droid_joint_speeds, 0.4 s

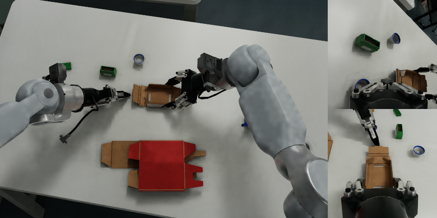R joints 5 72 -42 39 22 -4 -68, 636 -15 10, 0 67 -74, 100 1 0, 61. L joints -13 -47 73 -71 -138 28 -1, 635 88 7, 39 -66 -65, 0 -70 71, 0. Camera 104 -50 1204, 38 3 -92, 7 -100 0

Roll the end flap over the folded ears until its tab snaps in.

[0.00, 0.00, 0.00, 0.00, 0.00, 0.00, 0.00, 0.40, -0.06, -0.01, -0.03, -0.13, -0.10, -0.05, -0.17, 0.81]
